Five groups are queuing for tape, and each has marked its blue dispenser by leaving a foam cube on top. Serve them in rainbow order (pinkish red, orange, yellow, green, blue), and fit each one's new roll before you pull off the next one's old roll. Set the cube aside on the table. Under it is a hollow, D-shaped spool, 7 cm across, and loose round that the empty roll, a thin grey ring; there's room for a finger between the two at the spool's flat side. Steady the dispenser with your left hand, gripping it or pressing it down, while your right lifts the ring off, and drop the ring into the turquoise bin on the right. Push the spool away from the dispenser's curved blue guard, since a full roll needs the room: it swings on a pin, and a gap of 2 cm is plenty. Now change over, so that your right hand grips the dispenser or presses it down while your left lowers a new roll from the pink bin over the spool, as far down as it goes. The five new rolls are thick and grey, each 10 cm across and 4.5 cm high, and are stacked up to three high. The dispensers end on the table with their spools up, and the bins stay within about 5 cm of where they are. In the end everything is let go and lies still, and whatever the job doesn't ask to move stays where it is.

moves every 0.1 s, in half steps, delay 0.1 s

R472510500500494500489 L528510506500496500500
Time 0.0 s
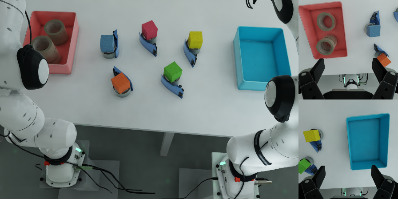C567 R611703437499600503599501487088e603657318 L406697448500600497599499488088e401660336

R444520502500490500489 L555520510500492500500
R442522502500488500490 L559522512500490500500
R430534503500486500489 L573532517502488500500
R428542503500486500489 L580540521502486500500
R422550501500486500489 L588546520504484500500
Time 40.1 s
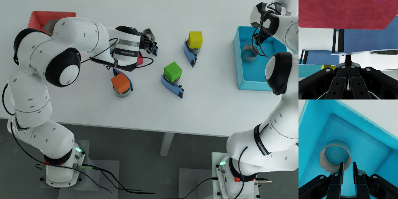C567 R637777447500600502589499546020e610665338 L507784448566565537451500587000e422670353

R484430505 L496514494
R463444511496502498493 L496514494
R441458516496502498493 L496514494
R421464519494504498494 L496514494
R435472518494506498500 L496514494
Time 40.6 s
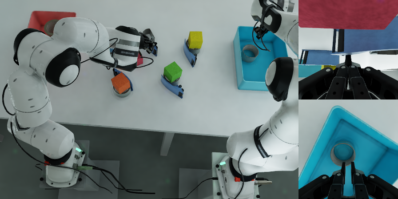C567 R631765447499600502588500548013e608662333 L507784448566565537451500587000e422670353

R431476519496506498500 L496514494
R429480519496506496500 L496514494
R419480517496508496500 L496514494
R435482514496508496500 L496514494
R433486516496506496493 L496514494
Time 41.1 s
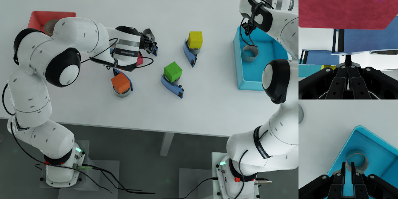C567 R616761449498600502588501548014e605662333 L507784448566565537451500587000e422670353

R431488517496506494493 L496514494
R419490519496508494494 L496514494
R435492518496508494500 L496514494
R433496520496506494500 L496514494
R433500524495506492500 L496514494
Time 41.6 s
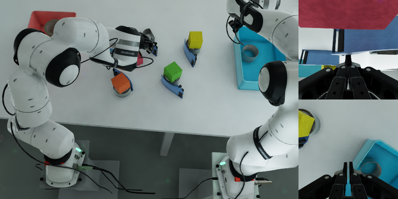C567 R601760450497600502588502548007e603662333 L507784448566565537451500587000e422670353

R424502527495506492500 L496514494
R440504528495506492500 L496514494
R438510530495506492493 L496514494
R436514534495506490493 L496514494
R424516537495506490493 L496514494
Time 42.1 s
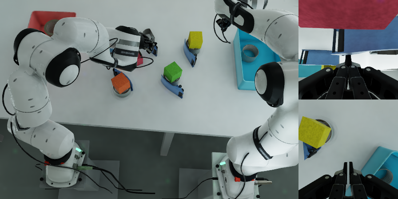C567 R586759451496600502588503548003e600662334 L507784448566565537451500587000e422670353

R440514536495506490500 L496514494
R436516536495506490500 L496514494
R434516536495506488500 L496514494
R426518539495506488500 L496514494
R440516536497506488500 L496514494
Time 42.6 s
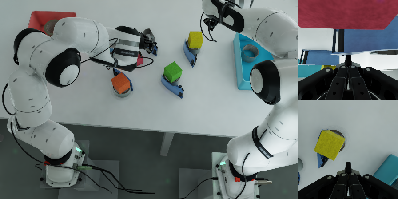C567 R572760453495600501588504548000e598664338 L507784448566565537451500587000e422670353

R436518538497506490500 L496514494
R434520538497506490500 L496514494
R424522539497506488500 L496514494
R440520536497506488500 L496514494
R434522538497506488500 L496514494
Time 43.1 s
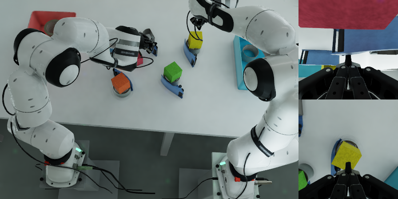C567 R557762455495600501588504548000e594667343 L507784448566565537451500587000e422670353

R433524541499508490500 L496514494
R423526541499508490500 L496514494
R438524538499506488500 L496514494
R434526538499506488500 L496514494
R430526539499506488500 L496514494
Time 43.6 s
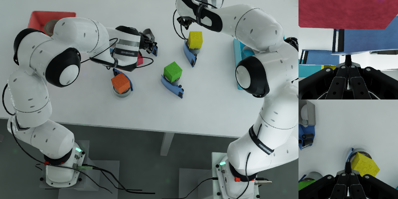C567 R543764457495600500588504548000e590672348 L507784448566565537451500587000e422670353

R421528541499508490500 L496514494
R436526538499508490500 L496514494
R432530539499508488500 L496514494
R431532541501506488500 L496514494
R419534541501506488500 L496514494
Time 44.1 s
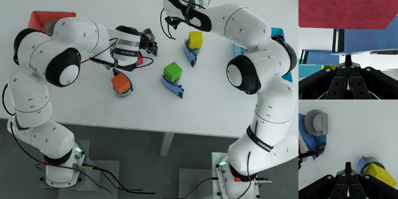C567 R529766459495600500588504548000e585677354 L507784448566565537451500587000e422670353

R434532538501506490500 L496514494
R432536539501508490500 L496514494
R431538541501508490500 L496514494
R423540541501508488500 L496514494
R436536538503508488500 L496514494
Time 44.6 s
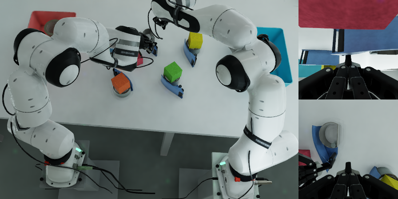C567 R515770461495600499587505548000e578686359 L507784448566565537451500587000e422670353

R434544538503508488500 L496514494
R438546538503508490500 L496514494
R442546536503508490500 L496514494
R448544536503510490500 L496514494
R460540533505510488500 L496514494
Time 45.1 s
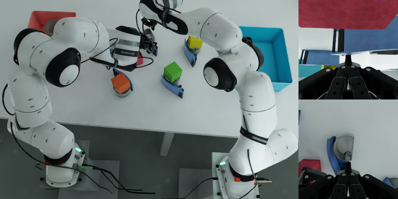C567 R502774463495600498587505549000e571697364 L507784448566565537451500587000e422670353

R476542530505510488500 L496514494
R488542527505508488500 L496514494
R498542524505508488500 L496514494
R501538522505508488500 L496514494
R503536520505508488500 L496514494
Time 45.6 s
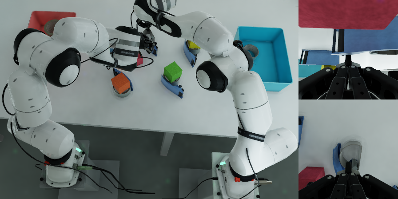C567 R497779465495600498587506548000e566706367 L507784448566565537451500587000e422670353

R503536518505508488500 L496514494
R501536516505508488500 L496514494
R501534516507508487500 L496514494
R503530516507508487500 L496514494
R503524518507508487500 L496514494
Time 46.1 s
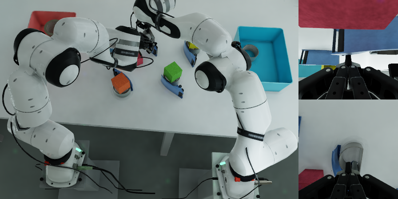C567 R496782465495600497587506548000e566708368 L507784448566565537451500587000e422670353

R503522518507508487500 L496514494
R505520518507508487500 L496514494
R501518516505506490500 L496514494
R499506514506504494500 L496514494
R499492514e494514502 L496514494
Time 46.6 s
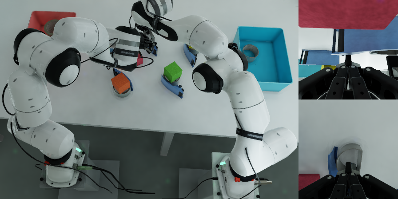C567 R497787466500600499589500546000e564711368 L507784448566565537451500587000e422670353

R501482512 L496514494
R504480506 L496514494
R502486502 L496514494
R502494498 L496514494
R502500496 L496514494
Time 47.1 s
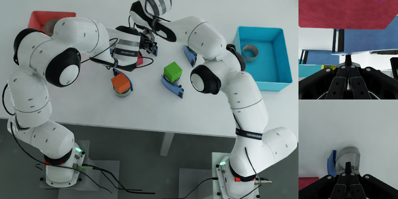C567 R496785468501600501589499545000e563714368 L507784448566565537451500587000e422670353

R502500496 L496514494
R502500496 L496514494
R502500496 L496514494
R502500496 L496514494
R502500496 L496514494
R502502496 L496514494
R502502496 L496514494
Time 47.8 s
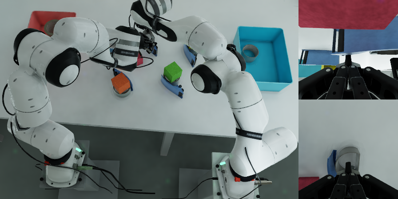C567 R496785468500600501589499545000e563714368 L507784448566565537451500587000e422670353

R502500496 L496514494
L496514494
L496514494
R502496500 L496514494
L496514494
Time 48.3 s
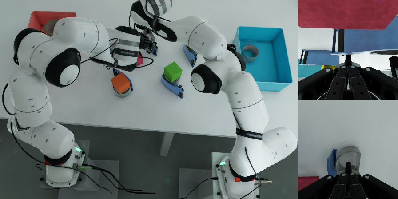C567 R497785468501600500589499545000e563713368 L507784448566565537451500587000e422670353

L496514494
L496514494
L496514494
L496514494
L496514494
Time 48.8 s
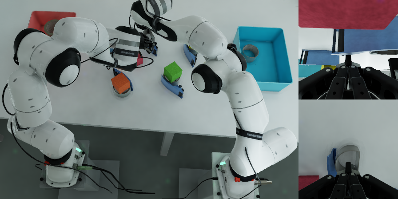C567 R497785467501600500589499545000e563712368 L507784448566565537451500587000e422670353

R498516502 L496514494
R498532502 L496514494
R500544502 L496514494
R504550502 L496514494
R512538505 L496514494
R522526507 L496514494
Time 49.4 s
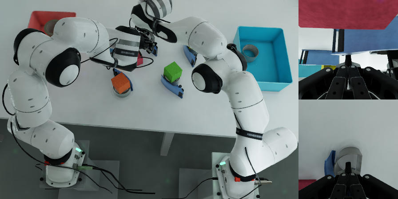C567 R497791467501600500589499546000e564712369 L507784448566565537451500587000e422670353

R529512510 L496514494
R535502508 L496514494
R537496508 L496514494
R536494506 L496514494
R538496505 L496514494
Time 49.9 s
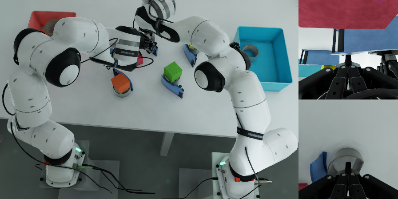C567 R502793469501600501589499545000e566710369 L507784448566565537451500587000e422670353

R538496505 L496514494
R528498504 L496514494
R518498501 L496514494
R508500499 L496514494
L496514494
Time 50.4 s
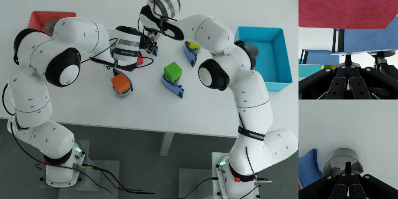C567 R507793470501600501589499545000e569707369 L507784448566565537451500587000e422670353

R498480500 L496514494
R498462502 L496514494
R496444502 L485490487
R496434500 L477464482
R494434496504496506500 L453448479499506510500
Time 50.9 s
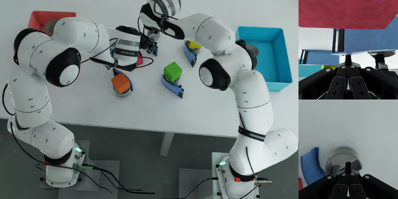C567 R507789470501600501589499545000e570704368 L507784448566565537451500587000e422670352

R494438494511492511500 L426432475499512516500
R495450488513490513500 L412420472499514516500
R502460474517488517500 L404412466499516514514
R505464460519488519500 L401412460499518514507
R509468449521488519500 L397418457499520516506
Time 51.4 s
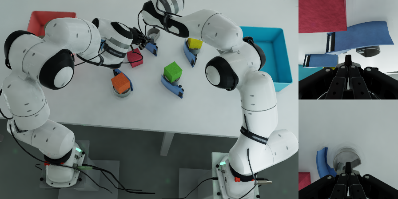C567 R504778471493599511587500550000e573694364 L496779449562572532459496591007e418666348

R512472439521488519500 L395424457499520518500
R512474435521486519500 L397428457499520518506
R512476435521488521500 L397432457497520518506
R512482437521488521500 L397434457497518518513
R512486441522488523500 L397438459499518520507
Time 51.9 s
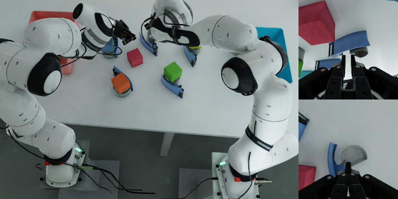C567 R503774462481594527581500559000e581678353 L478771448558578523473492596013e410662339

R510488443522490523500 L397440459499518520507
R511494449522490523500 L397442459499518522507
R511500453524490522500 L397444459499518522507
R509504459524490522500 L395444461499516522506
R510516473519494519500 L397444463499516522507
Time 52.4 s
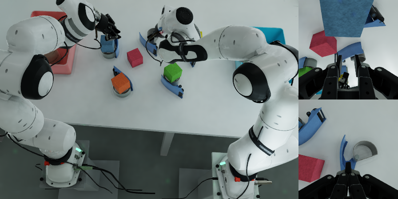C567 R503774451465585539574500567000e586670344 L460765447552584515487490599027e406659333

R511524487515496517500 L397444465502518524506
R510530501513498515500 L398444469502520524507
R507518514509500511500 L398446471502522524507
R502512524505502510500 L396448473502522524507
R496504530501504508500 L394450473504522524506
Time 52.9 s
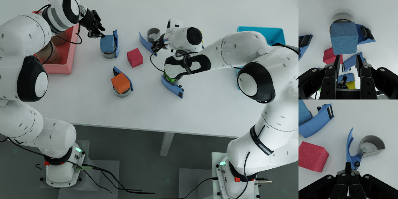C567 R505779444457578545570498571000e589669344 L442761445543590509501490599037e402659329

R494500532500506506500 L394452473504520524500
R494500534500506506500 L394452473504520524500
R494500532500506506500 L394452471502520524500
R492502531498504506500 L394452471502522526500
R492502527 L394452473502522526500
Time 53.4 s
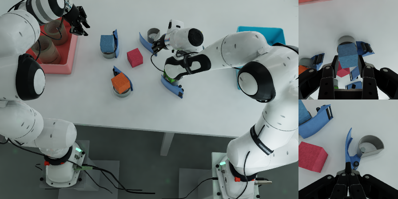C567 R505779445456577546571499571000e589669344 L423757445533594505516490598040e401658328

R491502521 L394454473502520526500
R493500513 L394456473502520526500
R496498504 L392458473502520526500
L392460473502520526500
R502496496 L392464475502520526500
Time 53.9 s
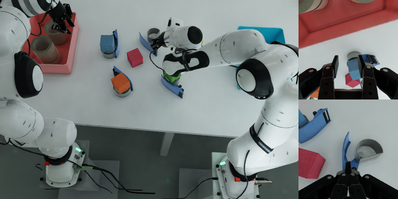C567 R504779449454576546572501570000e589671347 L405754444522598501531492595040e399658328

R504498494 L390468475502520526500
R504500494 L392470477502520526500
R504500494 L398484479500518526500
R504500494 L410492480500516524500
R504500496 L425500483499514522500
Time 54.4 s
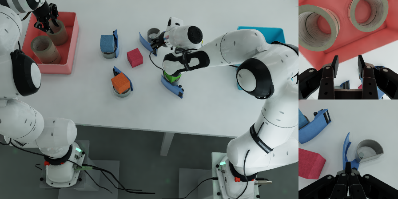C567 R504779449454576546571501570000e589671348 L387753443511599500544495590040e398658328

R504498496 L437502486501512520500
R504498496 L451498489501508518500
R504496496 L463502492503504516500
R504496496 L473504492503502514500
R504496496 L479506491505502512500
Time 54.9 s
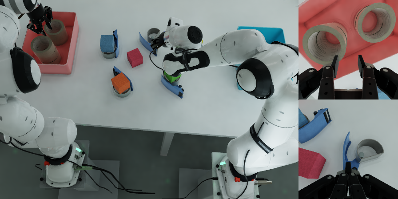C567 R504780448454576546571501570000e589671348 L379756442505600498550499587040e397659329

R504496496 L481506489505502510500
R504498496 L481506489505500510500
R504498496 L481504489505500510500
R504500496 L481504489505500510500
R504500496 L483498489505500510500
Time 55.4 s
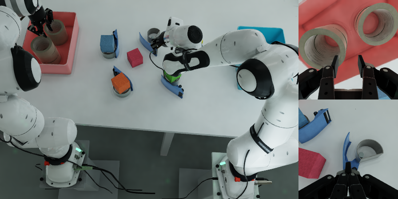C567 R504779448454576546571501570000e589671347 L378760442504600498551499586040e397659331

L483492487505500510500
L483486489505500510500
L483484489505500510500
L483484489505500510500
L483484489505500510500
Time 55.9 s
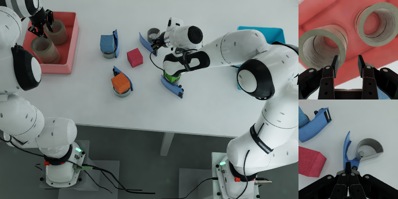C567 R504779448455577546571500570000e589671347 L378761442504600498551499586040e397659331

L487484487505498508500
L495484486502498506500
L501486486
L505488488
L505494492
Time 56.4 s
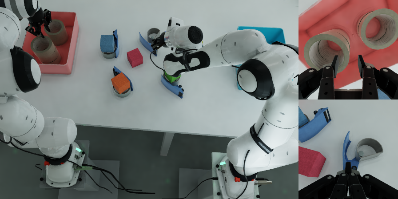C567 R504779448455577546571500570000e589671347 L376760442500600500552500585040e397659329

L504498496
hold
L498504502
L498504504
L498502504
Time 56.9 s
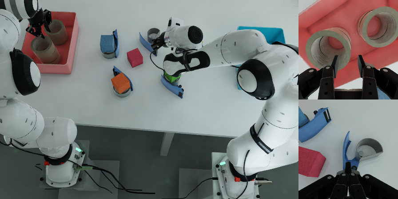C567 R504779448455577546571500570000e589671347 L376759440500600500551500586040e397658328

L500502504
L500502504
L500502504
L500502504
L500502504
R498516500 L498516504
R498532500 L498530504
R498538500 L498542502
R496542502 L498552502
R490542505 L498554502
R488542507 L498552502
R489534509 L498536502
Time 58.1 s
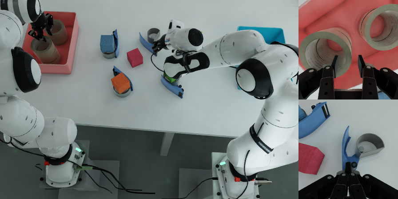C567 R506783447455577545572501570000e589671348 L376766440500600499551501586040e397659330

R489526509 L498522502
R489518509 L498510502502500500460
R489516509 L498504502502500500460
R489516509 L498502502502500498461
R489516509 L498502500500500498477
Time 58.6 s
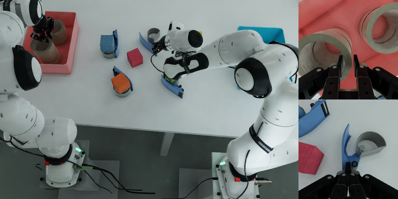C567 R506785447455577545572501570000e588672349 L376769440499600500551501586018e397659331

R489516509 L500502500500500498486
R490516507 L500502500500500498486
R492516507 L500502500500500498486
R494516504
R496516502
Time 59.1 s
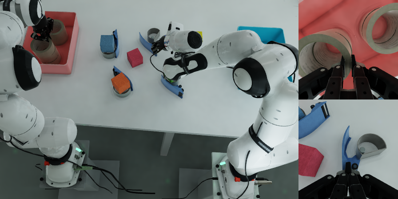C567 R505785448455576547572500570000e587673349 L376769440499600500551501586014e397659331

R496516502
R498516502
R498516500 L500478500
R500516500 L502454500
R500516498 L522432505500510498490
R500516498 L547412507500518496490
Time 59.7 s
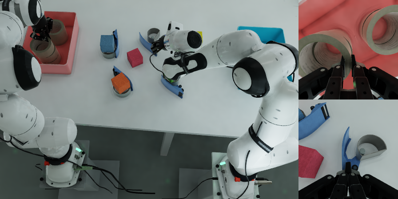C567 R504785448454576547572500570000e587673350 L375768441500600500551500586014e397659331

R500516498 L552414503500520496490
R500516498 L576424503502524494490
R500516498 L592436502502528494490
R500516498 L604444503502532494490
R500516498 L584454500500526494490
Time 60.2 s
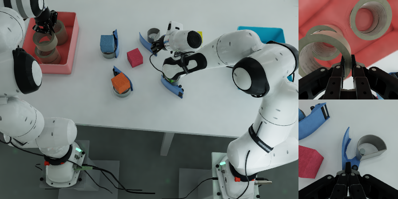C567 R504785448454576547572500570000e587673350 L384759444501600501561498579014e398659329

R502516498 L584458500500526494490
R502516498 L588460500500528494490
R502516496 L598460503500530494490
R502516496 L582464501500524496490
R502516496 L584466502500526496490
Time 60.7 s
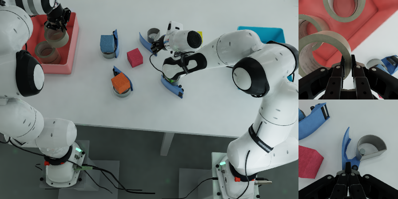C567 R504785448454576547572500570000e587673350 L399757446504600502573496568014e400659329

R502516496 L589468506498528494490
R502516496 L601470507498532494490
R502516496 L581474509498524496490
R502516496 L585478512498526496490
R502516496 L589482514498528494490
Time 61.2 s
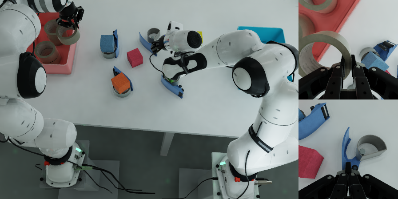C567 R504785448454576547572500570000e587673350 L413754447506600502582494556014e401659330

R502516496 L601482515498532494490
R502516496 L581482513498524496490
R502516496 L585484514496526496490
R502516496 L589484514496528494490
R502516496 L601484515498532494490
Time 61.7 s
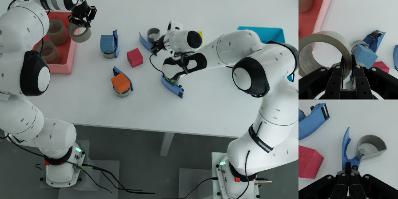C567 R504785448454576547572500570000e587673350 L427754449509600501590491543014e403660333

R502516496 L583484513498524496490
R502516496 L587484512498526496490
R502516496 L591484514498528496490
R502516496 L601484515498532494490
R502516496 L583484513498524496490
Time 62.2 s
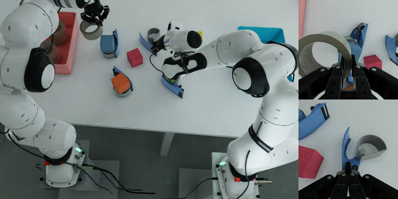C567 R504785448454576547572500570000e587673350 L442754452511599500596489528014e406661338

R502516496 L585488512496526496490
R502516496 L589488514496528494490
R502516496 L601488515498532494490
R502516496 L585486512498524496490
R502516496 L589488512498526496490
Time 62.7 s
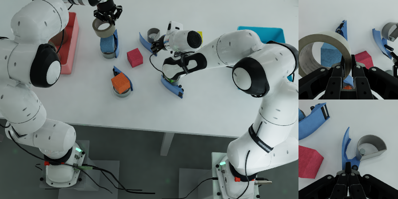C567 R504785448454576547572500570000e587673350 L456755455514599499598487512014e409663345

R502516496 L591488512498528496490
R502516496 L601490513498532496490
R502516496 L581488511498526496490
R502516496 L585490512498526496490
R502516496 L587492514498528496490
